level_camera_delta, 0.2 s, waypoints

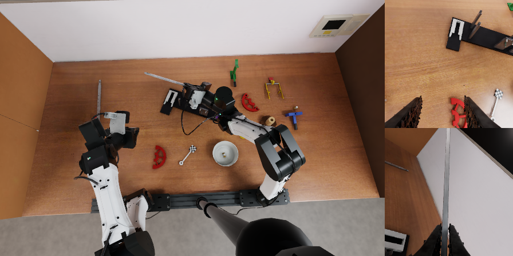R -24 714 416, -81 6 58, 39 -69 61, 5. L -227 728 233, 24 73 64, 97 -20 -14, 39. Camera 949, 0 95 31, 100 0 0

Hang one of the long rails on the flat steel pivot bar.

R511517512463484520495 L498501495517526519501
